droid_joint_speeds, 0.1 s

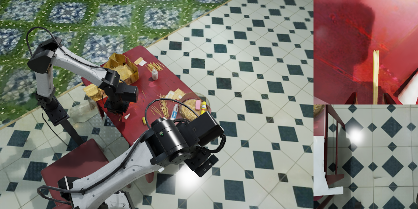R joints -13 77 99 -84 -6 -11, 277 -358 306, 46 -1 -89, -1 -100 0, 98. L joints -48 112 77 -55 0 -83, 234 50 27, -2 1 -100, 57 -82 -2, 21. Camera 46 -456 909, 34 41 -84, 77 -64 0

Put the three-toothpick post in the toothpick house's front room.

[0.00, 0.00, 0.00, 0.00, 0.00, 0.00, 0.00, 0.00, 0.06, -0.03, 0.10, -0.01, 0.00, 0.79]
